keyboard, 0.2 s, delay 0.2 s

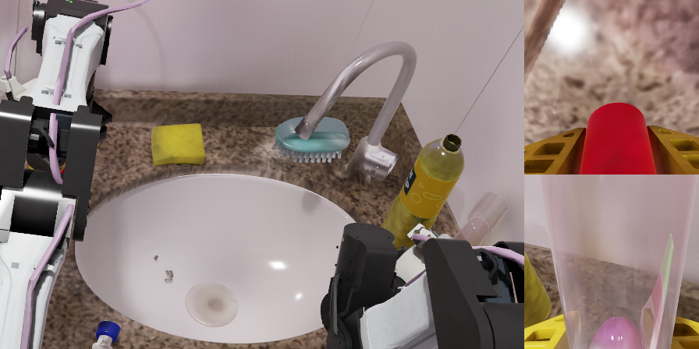R 427 773 594, 81 23 54, 56 -3 -83, 41. L -64 841 748, 1 100 0, 62 0 78, 38. Camera 856, 18 72 67, 97 -25 0

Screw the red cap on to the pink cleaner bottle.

R> a25 w14 k1 q8 x17 L> d5 r19 s10 q3 l1 x12
